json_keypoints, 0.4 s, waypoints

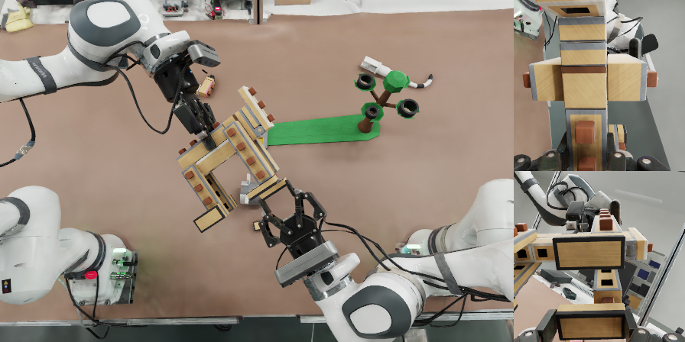R 91 -18 403, 87 49 7, 41 -80 43, 63. L 184 114 456, -79 -48 -38, -51 19 84, 31. Camera -94 18 1032, 35 1 -94, -1 -100 -1
{"right": {"points": [-13.6, -76.6, 394.0, 73.8, 15.0, 384.9, 107.9, -51.4, 420.9]}, "left": {"points": [278.9, 171.6, 501.0, 170.6, 118.8, 477.6, 196.9, 109.1, 434.4]}}

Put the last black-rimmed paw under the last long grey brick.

{"right": {"points": [-10.8, -75.0, 396.5, 84.7, 0.8, 396.1, 102.4, -33.5, 414.8]}, "left": {"points": [278.6, 171.5, 501.0, 178.3, 115.8, 464.5, 188.7, 112.0, 447.4]}}
